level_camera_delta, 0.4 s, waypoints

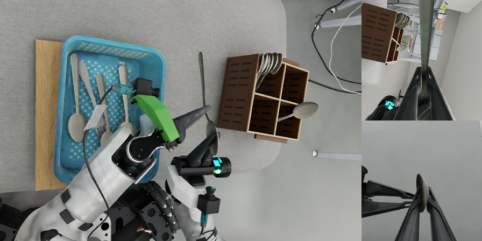R 322 471 -62, 6 -71 71, 100 1 -7, 6. L 301 481 -6, 90 8 42, -1 -98 19, 7. Camera 716, 48 88 -5, 88 -48 0

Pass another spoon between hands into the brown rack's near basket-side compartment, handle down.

R500500500500500500494 L500500500500500500528
